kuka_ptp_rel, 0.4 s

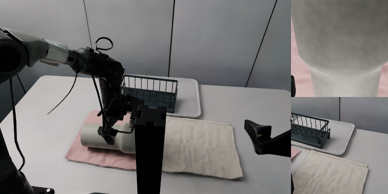R joints 5 3 -29 12 54 -14, 121 -258 293, 89 26 -36, 29 -96 2, 100. L joints -38 101 -60 1 53 55, 245 117 95, 0 0 -100, -100 5 0, 100. Camera -223 -34 614, 77 9 -63, 12 -99 0

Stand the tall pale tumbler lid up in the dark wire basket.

L: PTP_REL {A1 -0.03, A2 3.23, A3 2.81, A4 0.08, A5 -6.03, A6 -0.15}
